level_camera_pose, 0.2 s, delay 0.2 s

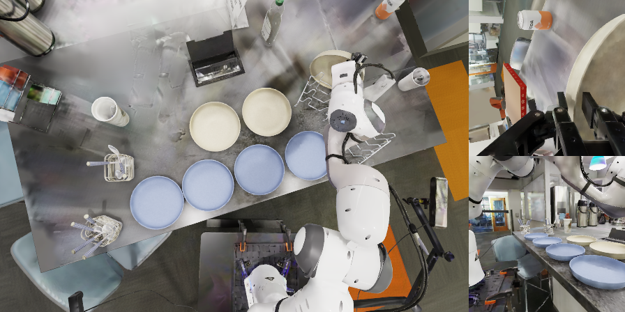R 466 765 421, 40 48 78, -22 88 -42, 24. Camera 988, 6 99 9, 100 -6 0
R616691355540548578478588458024

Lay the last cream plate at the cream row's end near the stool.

R616691356540548578478588457000
